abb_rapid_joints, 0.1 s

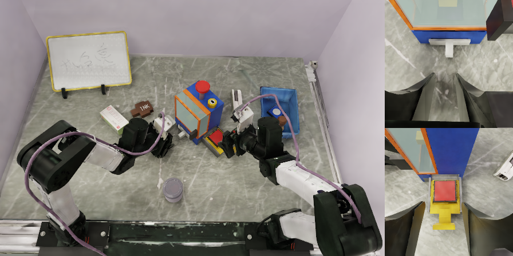R joints 15 70 23 18 -22 -11, 302 -160 96, 69 59 -43, 65 -76 0, 63. L joints -36 103 32 43 11 8, 320 39 32, 60 -67 -44, -75 -66 -2, 34. Camera -175 -14 938, 52 -3 -86, 1 -100 4
T_ROB_R: MoveAbsJ [15.4,70.0,23.1,18.4,-22.2,-11.3], vmax, fine, tool0;
T_ROB_R: g_MoveTo 62.9;
T_ROB_L: MoveAbsJ [-36.2,102.9,31.9,43.1,10.7,7.7], vmax, fine, tool0;
T_ROB_L: g_MoveTo 34.2;

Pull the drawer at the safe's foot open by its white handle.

T_ROB_R: g_MoveTo 63.3;
T_ROB_L: MoveAbsJ [-36.7,103.4,31.9,48.4,11.6,6.0], vmax, fine, tool0;
T_ROB_L: g_MoveTo 33.8;
